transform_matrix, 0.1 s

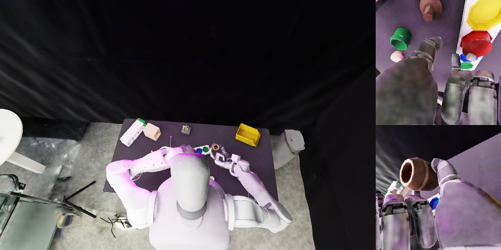R 431 -159 149, 92 34 19, 32 -94 12, 44, tips -48 -70 200, -47 -128 201, -25 -78 97, -4 -80 91, 14 -85 82. L 377 14 70, -1 -8 -100, 84 -54 4, 30, tips -43 82 193, -43 122 194, -22 83 95, -3 85 90, 15 90 78. Camera -93 -1 1357, 50 3 -87, 4 -100 -1
right matrix: -0.217 0.322 0.921 0.431 0.052 -0.939 0.340 -0.159 0.975 0.122 0.187 0.149; gripper: 0.044; thumb: -0.048 -0.070 0.200; index: -0.047 -0.128 0.201; middle: -0.025 -0.078 0.097; ring: -0.004 -0.080 0.091; little: 0.014 -0.085 0.082
left matrix: 0.542 0.841 -0.006 0.377 0.838 -0.540 -0.082 0.014 -0.072 0.040 -0.997 0.070; gripper: 0.030; thumb: -0.043 0.082 0.193; index: -0.043 0.122 0.194; middle: -0.022 0.083 0.095; ring: -0.003 0.085 0.090; little: 0.015 0.090 0.078

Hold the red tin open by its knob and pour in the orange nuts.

right matrix: -0.217 0.321 0.922 0.431 0.053 -0.939 0.339 -0.159 0.975 0.123 0.187 0.149; gripper: 0.030
left matrix: 0.383 0.923 -0.038 0.411 0.907 -0.383 -0.175 -0.006 -0.176 0.033 -0.984 0.082; gripper: 0.033; index: -0.042 0.122 0.194
